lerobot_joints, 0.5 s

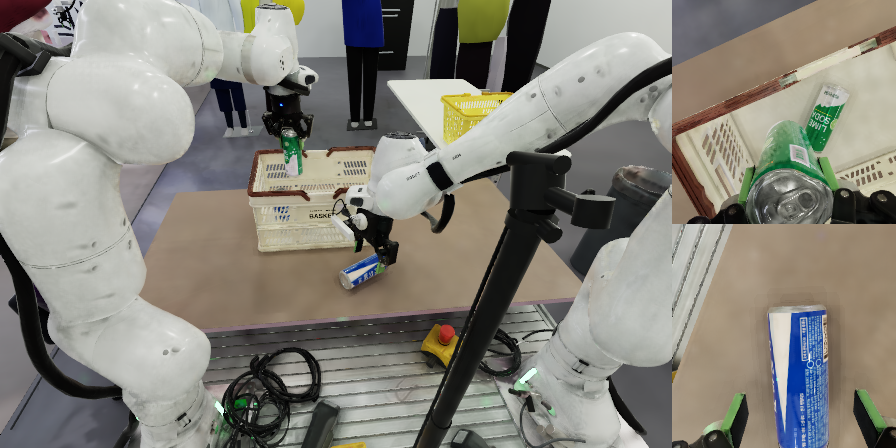R joints 48 -3 1 -141 16 141 -78, 292 -18 54, -9 15 -99, 87 48 -1, 88. L joints -29 4 6 -101 2 115 -8, 582 167 258, 16 -4 -99, -26 -96 0, 54. Camera -304 133 674, 77 -9 -63, -10 -99 1
{"right_j1.pos": 48.5, "right_j2.pos": -2.7, "right_j3.pos": 1.0, "right_j4.pos": -140.7, "right_j5.pos": 15.6, "right_j6.pos": 140.8, "right_j7.pos": -78.4, "right_grip.pos": 100, "left_j1.pos": -29.5, "left_j2.pos": 4.3, "left_j3.pos": 6.5, "left_j4.pos": -101.4, "left_j5.pos": 2.0, "left_j6.pos": 115.3, "left_j7.pos": -8.0, "left_grip.pos": 61}

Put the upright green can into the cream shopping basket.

{"right_j1.pos": 49.2, "right_j2.pos": 2.4, "right_j3.pos": 2.0, "right_j4.pos": -140.7, "right_j5.pos": 17.2, "right_j6.pos": 146.3, "right_j7.pos": -78.8, "right_grip.pos": 54, "left_j1.pos": -29.7, "left_j2.pos": 8.4, "left_j3.pos": 7.0, "left_j4.pos": -114.5, "left_j5.pos": 1.6, "left_j6.pos": 133.0, "left_j7.pos": -8.2, "left_grip.pos": 16}
